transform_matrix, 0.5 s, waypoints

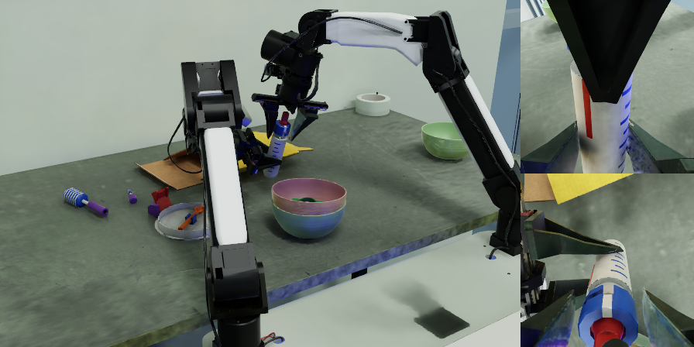R 408 -41 157, 23 15 -96, -24 -95 -21, 47. L 426 -36 101, -17 -92 -36, -94 26 -22, 33. Camera -640 667 592, 78 -49 -38, -53 -85 0
right matrix: 0.943 -0.243 0.227 0.408 -0.280 -0.948 0.151 -0.041 0.179 -0.206 -0.962 0.157; gripper: 0.047
left matrix: -0.292 -0.941 -0.170 0.426 -0.300 0.259 -0.918 -0.036 0.908 -0.217 -0.358 0.101; gripper: 0.033

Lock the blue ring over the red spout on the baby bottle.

right matrix: 0.942 -0.239 0.235 0.409 -0.278 -0.949 0.150 -0.044 0.187 -0.206 -0.960 0.161; gripper: 0.048
left matrix: -0.285 -0.946 -0.152 0.430 -0.348 0.250 -0.903 -0.031 0.893 -0.205 -0.401 0.088; gripper: 0.000
